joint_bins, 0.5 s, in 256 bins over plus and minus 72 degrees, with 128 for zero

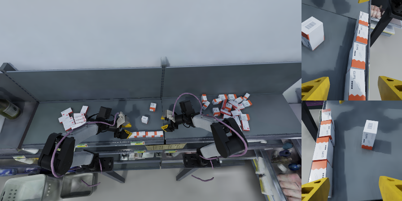R joints 19 81 28 -3 -52 -50, 215 -98 71, 7 86 -50, 100 -8 0, 56. L joints -19 74 27 -15 54 39, 177 105 76, -1 -85 -52, -96 -14 26, 55. Camera -178 -18 953, 54 -1 -84, -4 -100 -1

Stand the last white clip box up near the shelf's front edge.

119 161 158 136 131 135 229 117 147 160 106 114 34 152
